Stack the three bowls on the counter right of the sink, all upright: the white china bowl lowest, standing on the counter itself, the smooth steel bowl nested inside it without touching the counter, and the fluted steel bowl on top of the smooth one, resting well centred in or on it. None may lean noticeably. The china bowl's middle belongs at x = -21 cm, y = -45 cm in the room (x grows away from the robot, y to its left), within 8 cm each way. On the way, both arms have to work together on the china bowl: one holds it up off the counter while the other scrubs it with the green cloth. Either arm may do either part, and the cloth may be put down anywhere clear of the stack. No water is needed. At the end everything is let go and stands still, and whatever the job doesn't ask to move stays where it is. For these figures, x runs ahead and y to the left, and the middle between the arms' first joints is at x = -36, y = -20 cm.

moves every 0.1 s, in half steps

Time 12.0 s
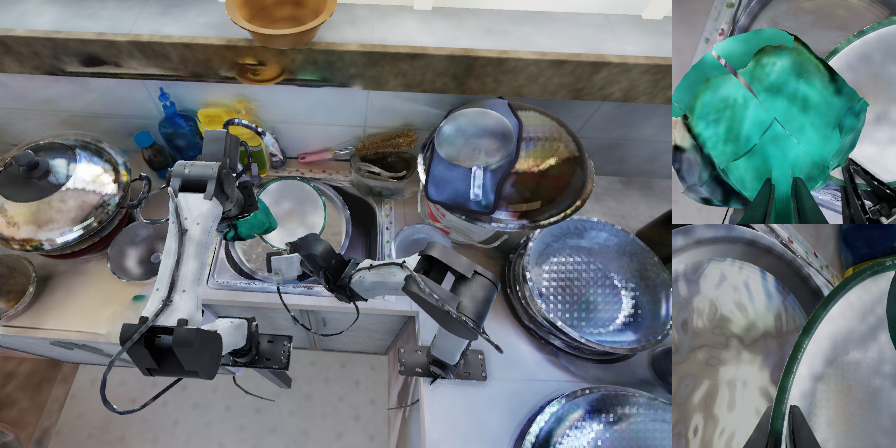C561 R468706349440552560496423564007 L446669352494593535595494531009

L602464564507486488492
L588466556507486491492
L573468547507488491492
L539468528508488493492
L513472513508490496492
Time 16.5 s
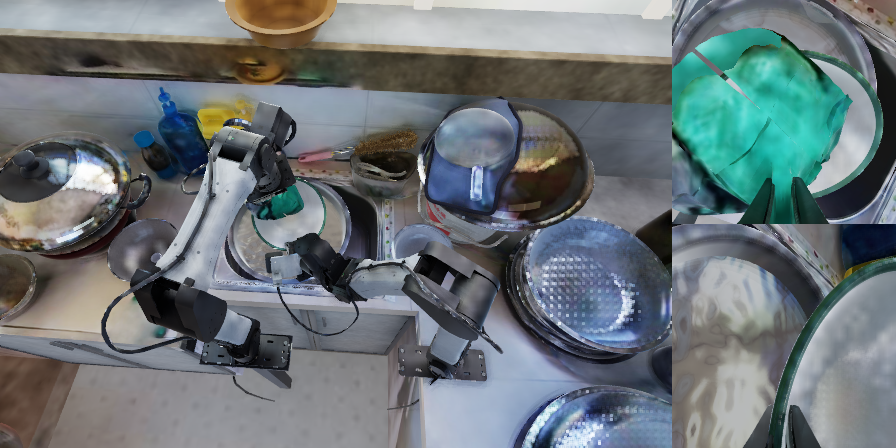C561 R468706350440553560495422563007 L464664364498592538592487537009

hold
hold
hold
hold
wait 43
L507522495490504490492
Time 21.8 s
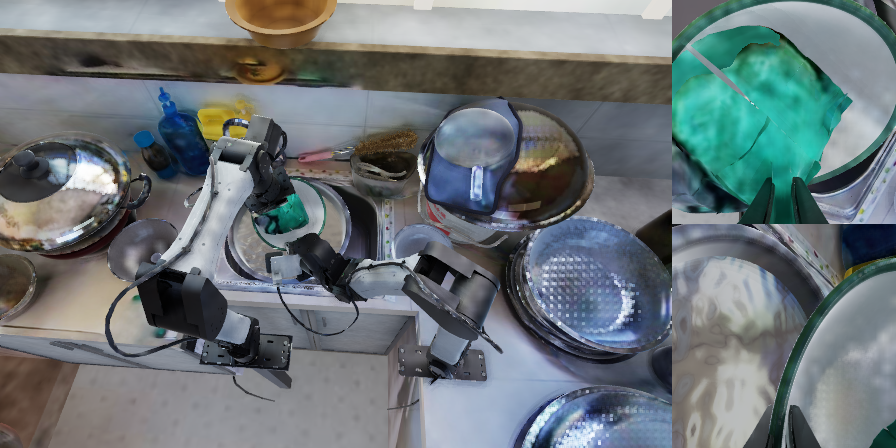C561 R468706350440553560495422563007 L467677361514596525590478537009

L538546522497508490492
L527524554503504492492
L491520554505500494492
L460522538
L448526498
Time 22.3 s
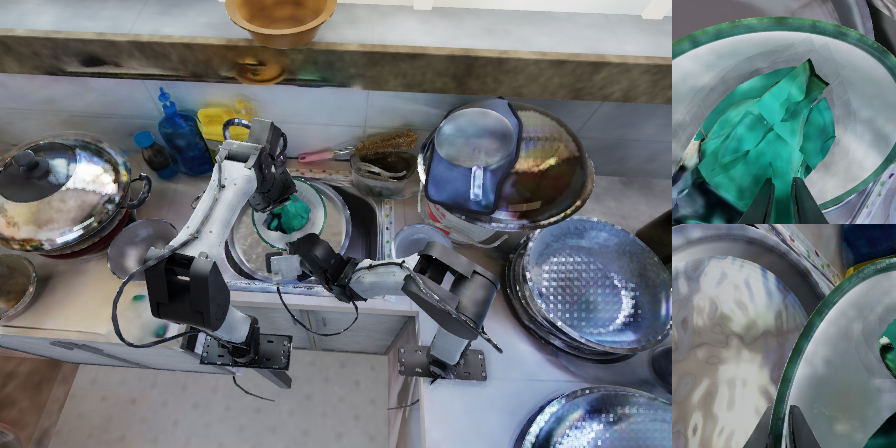C561 R468706350440553560495423563007 L467683367517595526589474537009

L451542465498506499492
L487540445498508499492
L515534445504508498492
R503498502 L542530462501506498492
R503496505 L562526480
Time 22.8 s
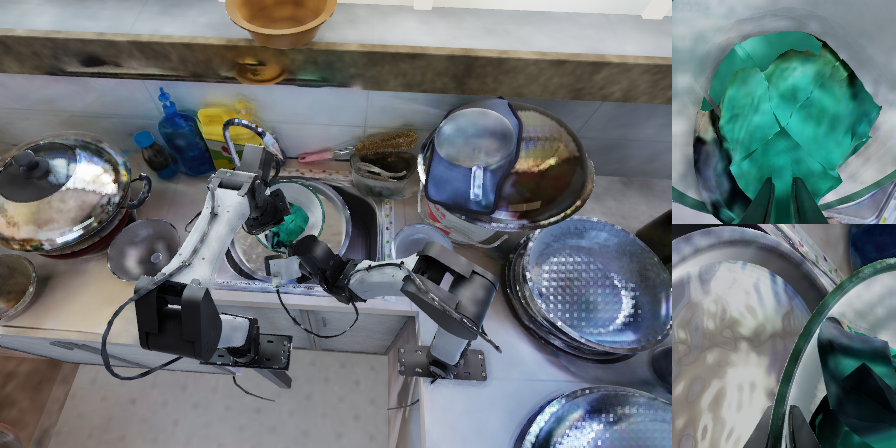C561 R468707348439554558493423564007 L466690357519594527590473533009

R502490507 L561516520498498499492
R502492507 L552506551
R500492503 L523492571501494498492
R499492502 L503472584505496497492
R494492495 L471474563505498497492
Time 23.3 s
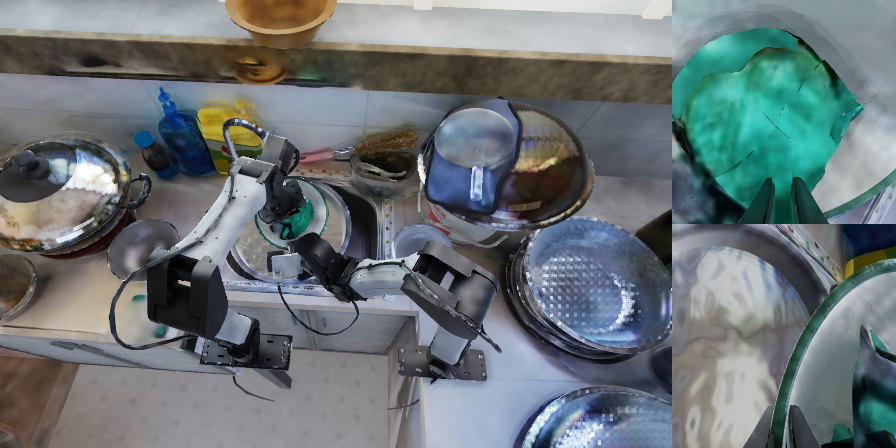C561 R469707351442553562496422563007 L472690364517595527590474534009

R492496491500494503494 L445480541
R495496491 L444500497500504497492
R496500492 L451510469500506500492
R501502496 L473520451502506504492
R504500501 L496526444501504506492
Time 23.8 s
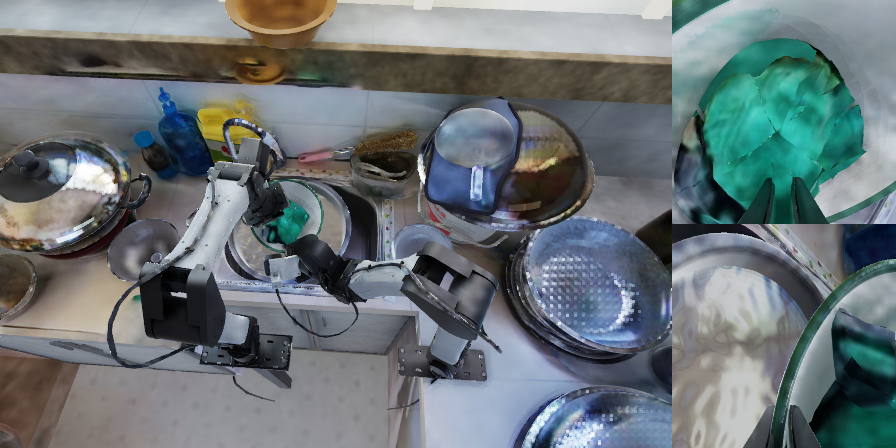C561 R467706348438553558494423563007 L463690361520594528589471535009

R509500507 L531524461
R511498509 L557524476495502503492
R509496512502506501494 L564516509493500499492
R509496512502506501494 L552506541496496499492
R508496509 L517490569498494499492
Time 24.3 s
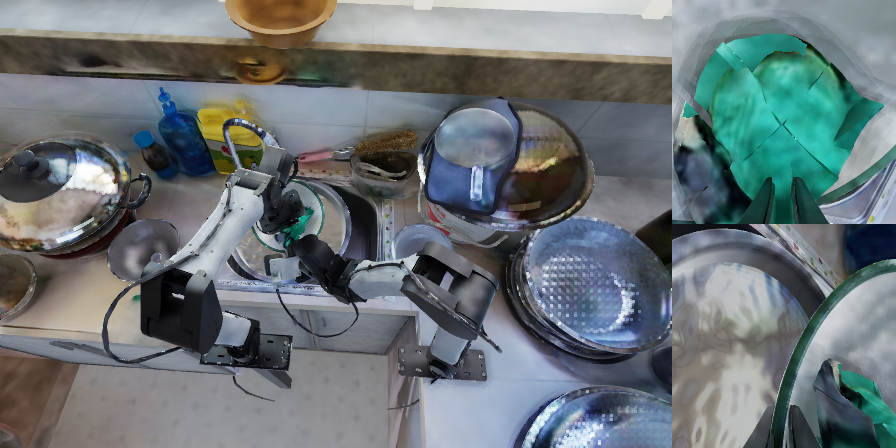C561 R467707348439553559494423563007 L472692359520595526590472532009

R503498502 L494468586506494499492
R501502496 L462468564507498501492
R498502493 L438480538
R498502493 L436498498500504503492
R498502493 L440506476
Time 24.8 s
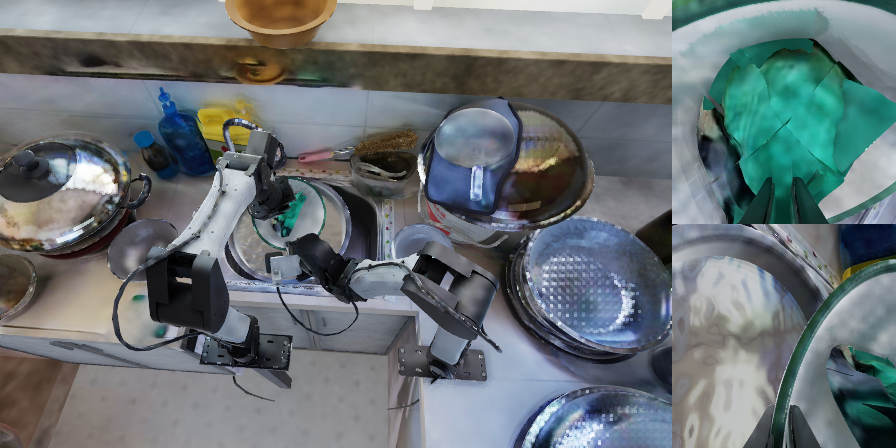C561 R468706350440552561495422562007 L467690366521595525589471536009

R498502493 L469516455503504505492
R498502493 L496524444
R499504494 L533520467
L558518482
R500496503 L563508514
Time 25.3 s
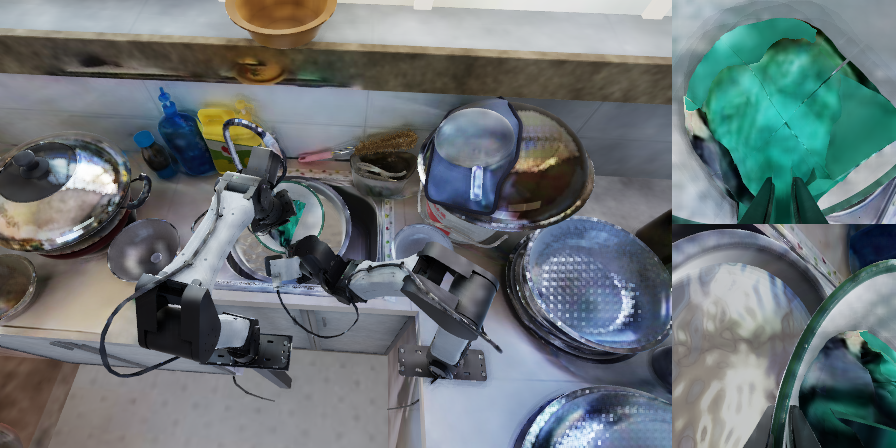C561 R467707348439553558493423564007 L467691359518594530591472531009

R502494507 L556500539494496498492
R503494510 L524488560495494496492
R504494508 L496472573502494497492
R501498506 L463470557
L439478539503500500492
